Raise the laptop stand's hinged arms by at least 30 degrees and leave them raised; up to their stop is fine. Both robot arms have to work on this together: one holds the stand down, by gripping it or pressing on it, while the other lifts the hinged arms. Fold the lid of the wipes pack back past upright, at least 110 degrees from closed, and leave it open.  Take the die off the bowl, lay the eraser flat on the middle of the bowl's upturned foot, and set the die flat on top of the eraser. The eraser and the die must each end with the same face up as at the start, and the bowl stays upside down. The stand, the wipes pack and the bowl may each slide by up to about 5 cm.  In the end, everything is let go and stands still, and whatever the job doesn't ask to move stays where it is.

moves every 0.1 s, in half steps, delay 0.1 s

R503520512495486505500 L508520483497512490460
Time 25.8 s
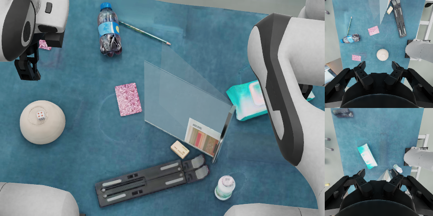C569 R563736349498600496487496401085e550648235 L434736363499600498491498400085e426648246

R507540525491472509500 L514540466494522481460
R511560539486458514500 L522560447490532471460
R514574551484452516500 L528574434488538465465
R515580557482450518500 L532578432490540463474
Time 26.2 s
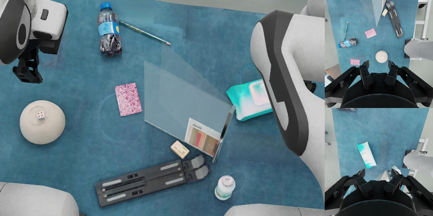C569 R563740351495600493500493400085e552646240 L435740359506600494481495402058e424648246

R515582561482450518500 L536578431490540463484
R513582561482450518500 L536576433492540463493
R514580563482450518500 L537574435494540463500
R512580563482448518500 L537574437494540463500
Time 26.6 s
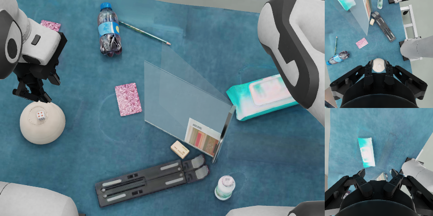C569 R566750357491598483524486404085e556641258 L439751350520597484462493408036e419648247

R512580563482448518500 L537574439492540463500
R512580563482450518500 L537576439492540463500
R514580563482450518500 L535578441490538463500
R513580561482450518500 L533580442490538463500
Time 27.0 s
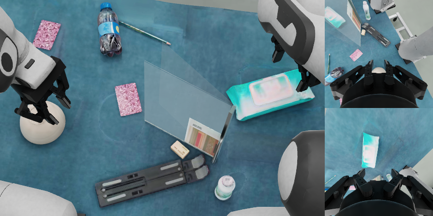C569 R567760363489596473549481415085e557641277 L443760340533591475443498418036e414648249

R513580559480450520500 L531582442488538465500
R513580555480450520500 L531582442488540465500
R512578553478450521500 L529582442488540465500
R512578553478450519500 L527584442486540467500
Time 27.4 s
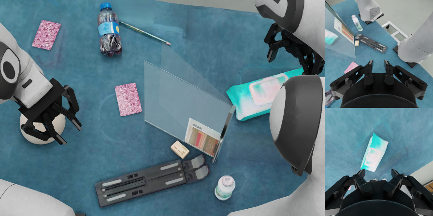C569 R570771370490592463569480431085e557645296 L447769331543582463429506430036e411646259

R510578553478450519500 L523586441486540467500
R507558541482462514500 L513568458489528479500
R506554537484464514500 L510564463490526481500
R508548533485466512500 L506558467492526483500
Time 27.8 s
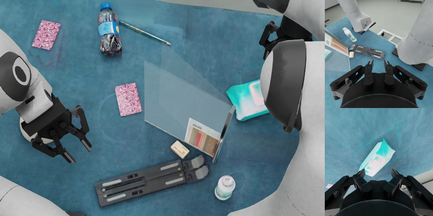C569 R571781376492589454584481449085e557652311 L451778323548573450419514443036e413642275

R510542531485468512500 L509552471494524483500
R511532523487476510500 L502544482495518489500
R510522515491484505500 L500540486495516491500
R509512507492490503500 L499536488495514491500
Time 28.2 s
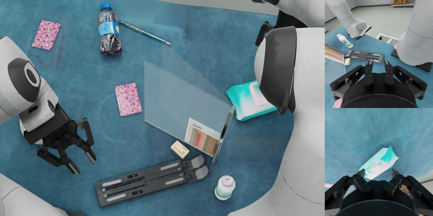C569 R571786380494586450590483460085e556657319 L453783318548567444415520451036e418641287

R508506501494492503500 L501534488495514491500
R508502499494494503500 L499532488495514493500
R508502499496494502500 L499528488495512493500
R506504499 L501526488495512493500
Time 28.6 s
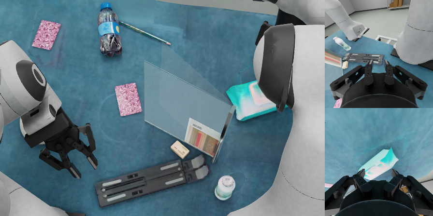C569 R572786381494585448591483463085e556658321 L454787316548564440413523456036e423642295

R504504500 L503524488495512493500
R500504500 L503522488493510493500
L503516490493508495500
L503512492494506497500
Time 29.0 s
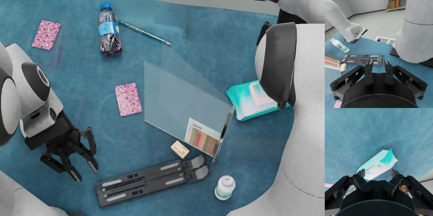C569 R573787381495585447592484464085e557659321 L454789315547563438413526459036e427642300

L503508496496506498500
L503504496496504498500
L506502497496504498500
L505502495
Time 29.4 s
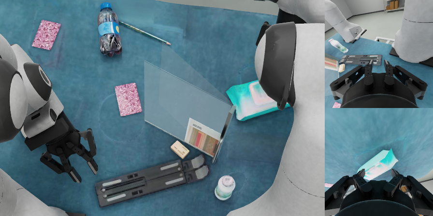C569 R572787381495585447592484465085e557659322 L453790314547562437412526460036e429643302

L504504498
L502504498
L500504498
hold
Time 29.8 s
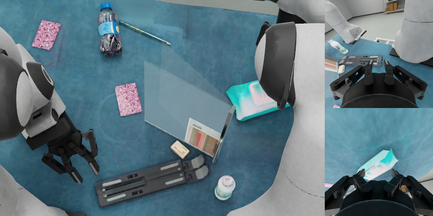C569 R572787381495585447592484465085e557659322 L454791314546561436412526461036e430643303

hold
hold
hold
hold
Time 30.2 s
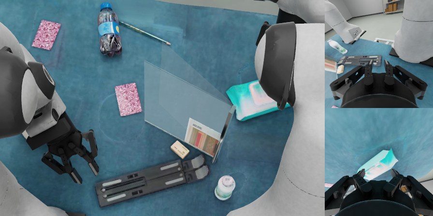C569 R572787381495585447592484465085e557659322 L454791314546561435411525461036e431644305

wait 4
R502524498500500498476
R502548498500500498476
R502562498500500498479
R502572502500502500488
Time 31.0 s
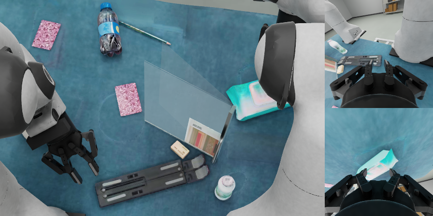C569 R572788381495584447592483465068e557660322 L454791314546561435411525461036e431644305

R502568504
R501560506
R499544510
R497532512
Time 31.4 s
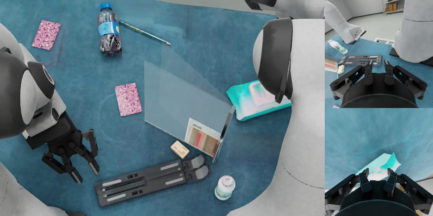C569 R573796379495584445592482465061e557663326 L454791314546561435411526461036e431644304

R495524509503486506500
R495522505499472512500
R496520500498460518500
R496518497494454521500
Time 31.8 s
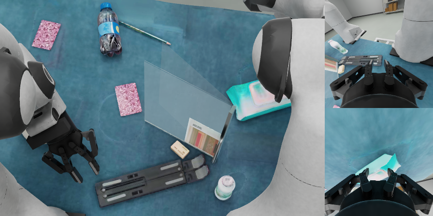C569 R573796379497583445595484471061e557663326 L454791314546561435412526461036e431644304

R497518492493452523500
R499516490493450523500
R501514492485456528500
R503512494480462535500
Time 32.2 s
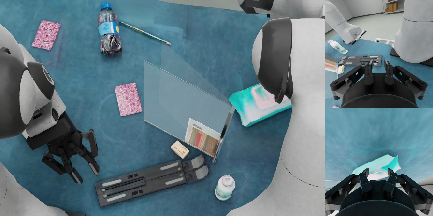C569 R573795378502582442600493494061e557664326 L454791314546561435412526461036e431644304

R505510495472466538500
R508512499470468538500
R507504495477478527500
R507498491486486518500
